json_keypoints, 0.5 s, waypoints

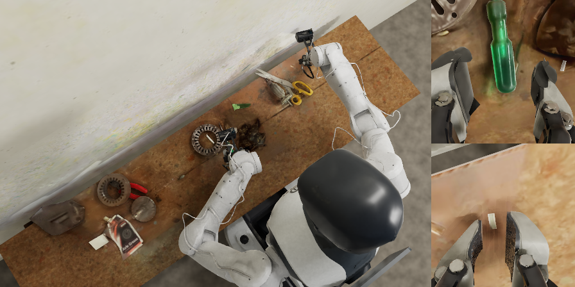R 514 -481 23, 31 -12 -94, -34 -94 0, 19. L 359 35 55, 33 -10 -94, -29 -96 0, 48. Camera 251 209 1456, 13 -10 -99, -58 -81 0
{"right": {"points": [476.8, -467.0, 136.0, 520.6, -462.6, 22.7, 507.0, -499.6, 22.8]}, "left": {"points": [319.3, 46.5, 167.3, 348.9, 2.2, 54.5, 368.7, 67.8, 54.7]}}

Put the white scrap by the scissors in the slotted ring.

{"right": {"points": [477.5, -465.2, 126.7, 521.1, -460.7, 13.4, 507.9, -497.1, 13.5]}, "left": {"points": [319.5, 46.2, 167.4, 348.8, 1.3, 54.5, 368.9, 68.2, 54.7]}}
